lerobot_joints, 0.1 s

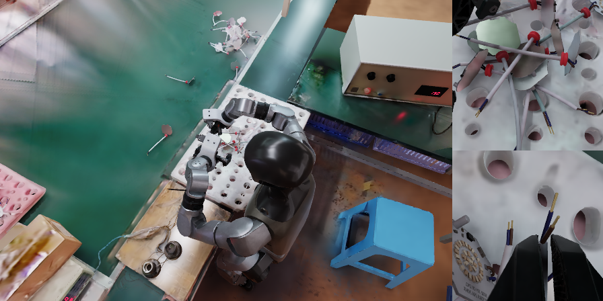R joints -57 -56 32 9 39 63 35, 360 -173 87, 42 35 -84, 65 -76 1, 4. L joints -63 22 -22 -27 -36 86 -36, 253 -77 184, 13 -82 -56, -99 -17 1, 82. Camera -50 303 983, 30 -42 -86, -81 -58 0
{"right_j1.pos": -57.2, "right_j2.pos": -56.3, "right_j3.pos": 32.3, "right_j4.pos": 9.0, "right_j5.pos": 39.1, "right_j6.pos": 63.2, "right_j7.pos": 35.1, "right_grip.pos": 4, "left_j1.pos": -63.1, "left_j2.pos": 21.9, "left_j3.pos": -21.8, "left_j4.pos": -27.1, "left_j5.pos": -35.5, "left_j6.pos": 86.0, "left_j7.pos": -35.7, "left_grip.pos": 100}

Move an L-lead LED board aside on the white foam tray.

{"right_j1.pos": -63.7, "right_j2.pos": -59.5, "right_j3.pos": 31.6, "right_j4.pos": 7.3, "right_j5.pos": 41.0, "right_j6.pos": 70.1, "right_j7.pos": 39.4, "right_grip.pos": 0, "left_j1.pos": -63.1, "left_j2.pos": 21.9, "left_j3.pos": -21.8, "left_j4.pos": -27.1, "left_j5.pos": -35.5, "left_j6.pos": 86.0, "left_j7.pos": -35.7, "left_grip.pos": 100}
